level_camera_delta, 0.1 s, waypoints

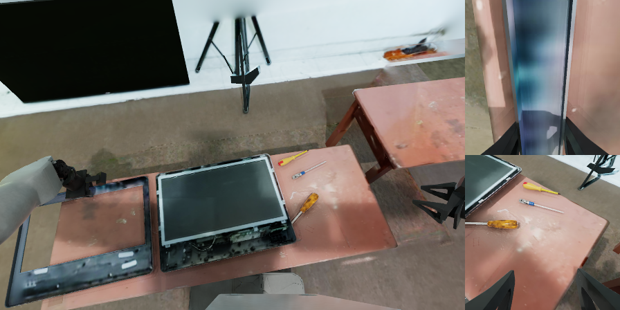R 548 645 212, -59 59 56, 69 0 72, 55. L -572 877 308, 2 100 1, 22 1 -98, 37. Base. Camera 898, 0 88 47, 100 0 0

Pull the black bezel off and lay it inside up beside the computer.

R500500500500500500499 L498503496499501500463 B500500500
